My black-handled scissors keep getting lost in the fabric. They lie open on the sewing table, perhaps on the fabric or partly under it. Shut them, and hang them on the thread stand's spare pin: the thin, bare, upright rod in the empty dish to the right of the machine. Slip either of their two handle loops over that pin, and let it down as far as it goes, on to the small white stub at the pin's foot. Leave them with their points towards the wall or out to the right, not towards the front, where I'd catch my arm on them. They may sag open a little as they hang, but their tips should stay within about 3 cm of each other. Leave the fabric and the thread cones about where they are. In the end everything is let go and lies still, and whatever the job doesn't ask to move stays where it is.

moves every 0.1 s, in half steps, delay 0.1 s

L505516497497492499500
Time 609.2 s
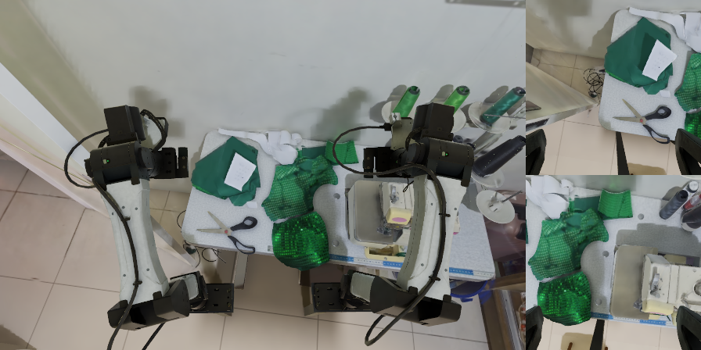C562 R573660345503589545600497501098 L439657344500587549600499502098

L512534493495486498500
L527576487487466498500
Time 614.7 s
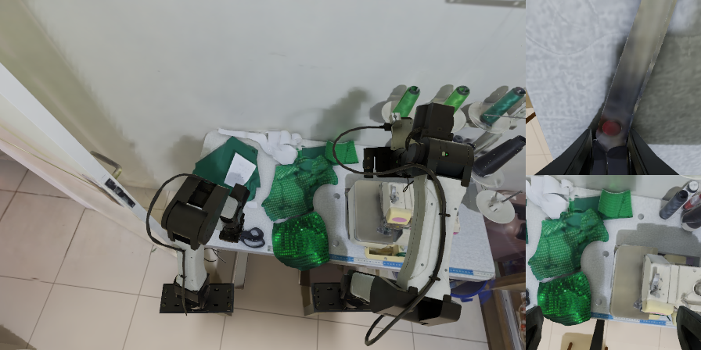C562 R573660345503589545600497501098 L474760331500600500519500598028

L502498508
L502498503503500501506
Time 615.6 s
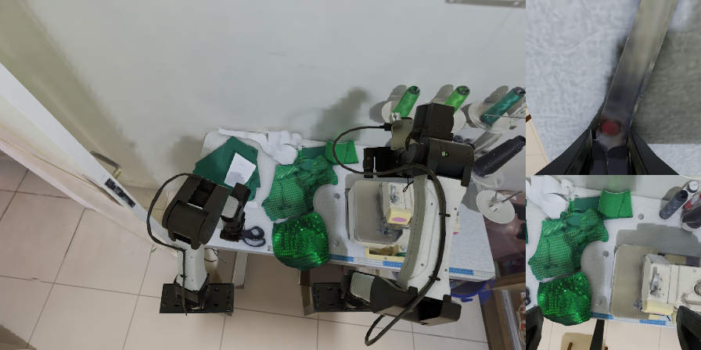C562 R573660345503589545600497501098 L475760332500600501519499598032

L514500497500504500512
L523500492500508500500
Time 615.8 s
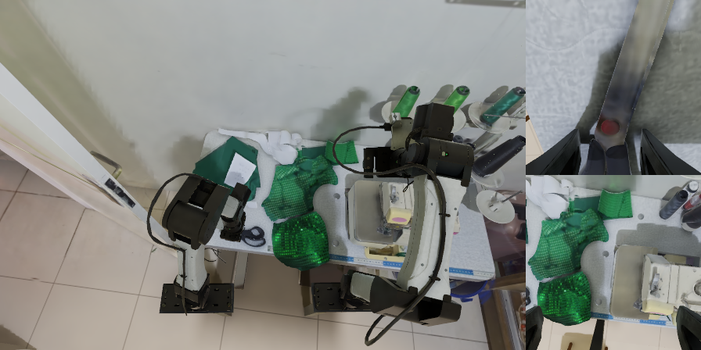C562 R573660345503589545600497501098 L475760332501600501520499598046

L524500494500508500500
L520500496
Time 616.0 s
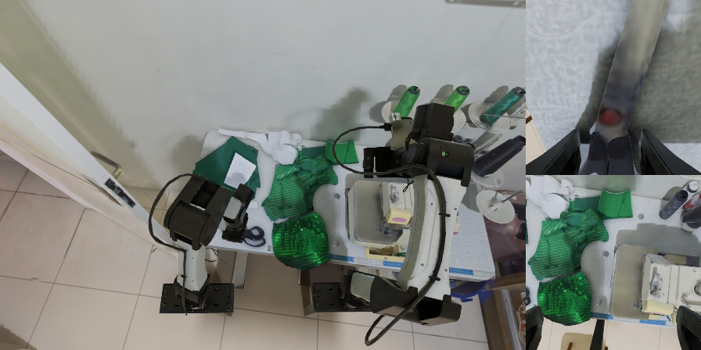C562 R573660345503589545600497501098 L477760331501600501522499597046

L511500499
L505500502
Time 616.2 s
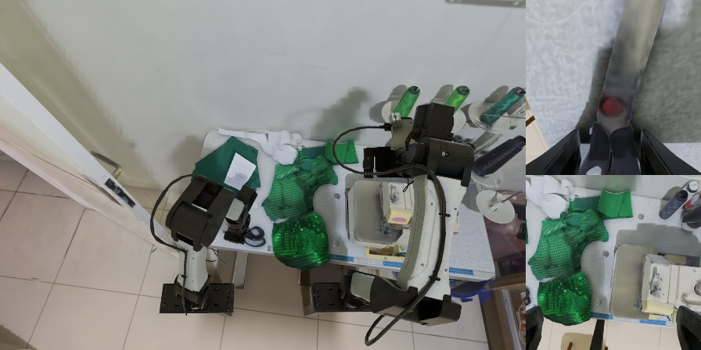C562 R573660345503589545600497501098 L479760330501600501524499597046

L502500503500500500474
L500500504500500500474
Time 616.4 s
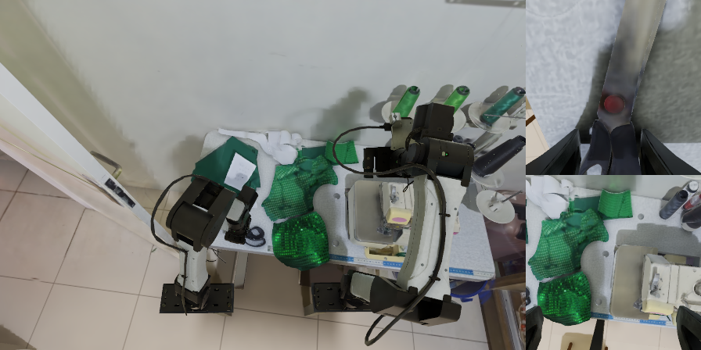C562 R573660345503589545600497501098 L479760330501600501524499597041

L500500504500500500485
L500500504500500500485
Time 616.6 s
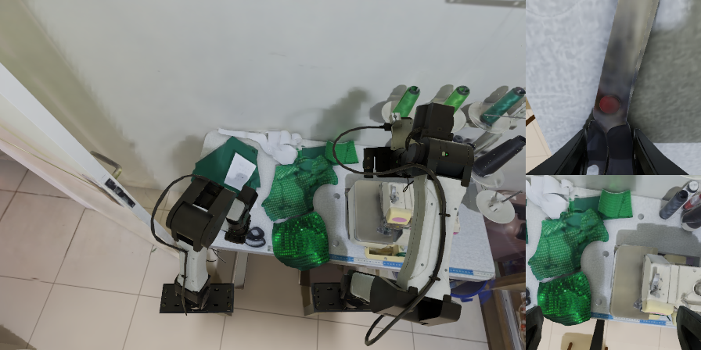C562 R573660345503589545600497501098 L479760330501600501524499597036

L500500504500500500485
L500500500
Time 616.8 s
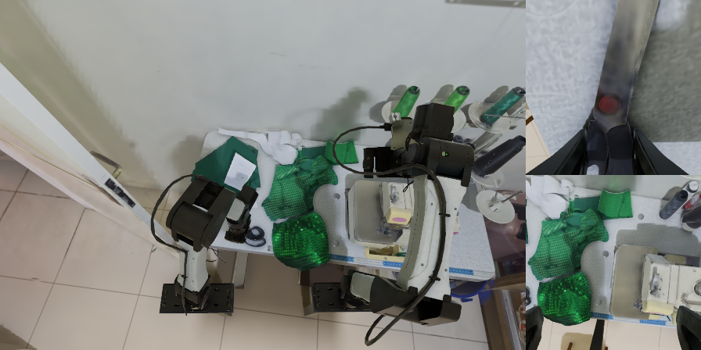C562 R573660345503589545600497501098 L479760331501600502524498597036

hold
L498502497
